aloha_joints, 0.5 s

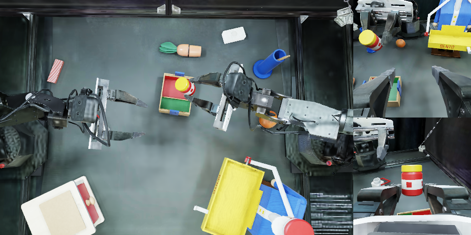R joints -17 -16 47 3 -13 -3, 128 -54 227, 29 91 -31, 95 -31 0, 32. L joints 21 -20 49 66 -29 -56, 55 62 237, -10 -96 -26, -99 10 1, 56. Camera -7 3 835, 11 -4 -99, -1 -100 4
[0.372, -0.356, 0.854, 1.160, -0.503, -0.984, 0.86, -0.303, -0.288, 0.816, 0.060, -0.224, -0.044, 0.50]

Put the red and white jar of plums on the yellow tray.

[0.368, -0.354, 0.858, 1.162, -0.500, -0.985, 0.87, -0.117, -0.140, 0.820, -0.028, -0.435, 0.018, 0.31]
